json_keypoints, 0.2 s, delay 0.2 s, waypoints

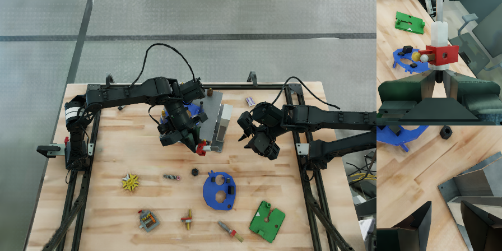R 41 -177 142, -4 57 -82, 61 66 43, 30. L -19 2 242, -73 -43 -53, -67 58 46, 10. Camera -310 19 1023, 43 1 -90, 0 -100 -1
{"right": {"points": [45.8, -245.8, 240.8, 25.7, -194.0, 131.6, 56.1, -160.9, 153.1]}, "left": {"points": [68.9, 54.1, 305.4, -28.8, 10.9, 248.6, -8.7, -6.3, 235.0]}}

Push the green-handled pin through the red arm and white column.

{"right": {"points": [84.6, -319.6, 194.6, 58.7, -286.8, 79.5, 103.4, -268.0, 85.2]}, "left": {"points": [155.7, 53.6, 332.1, 73.5, -18.4, 281.5, 89.0, -26.7, 272.0]}}
